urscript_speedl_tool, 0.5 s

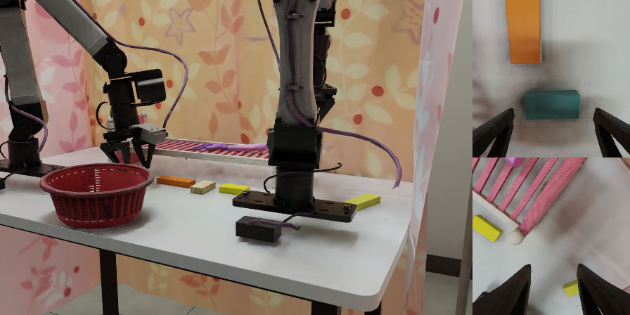R 145 127 950, -7 99 15, 96 2 28, 45. L -231 231 1005, 18 98 -9, -43 0 -90, 76. Camera 269, 0 20 98, 100 -1 0

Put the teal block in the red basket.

speedl(in_tool([-0.091, 0.051, 0.031, -0.12, 0.02, 0.68]), a=5) # right
rq_move(126) # right
speedl(in_tool([0.000, 0.000, 0.000, 0.00, 0.00, 0.00]), a=5) # left
rq_move(35) # left
